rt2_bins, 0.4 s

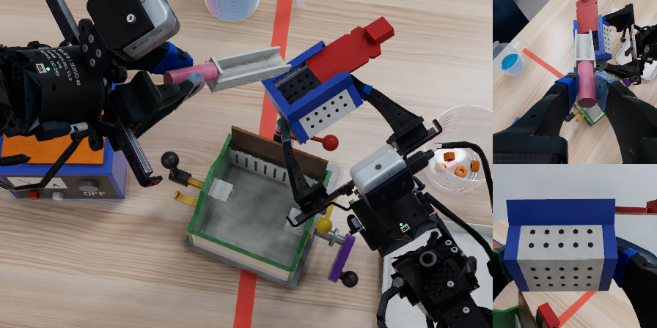R 362 -46 231, 74 65 17, 63 -76 17, 68. L 317 59 357, 47 -66 -59, -81 -58 0, 13. Camera 57 -20 913, 33 4 -94, 13 -99 0

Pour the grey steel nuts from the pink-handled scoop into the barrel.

0 128 128 128 128 128 128 128 136 170 109 110 110 156 255
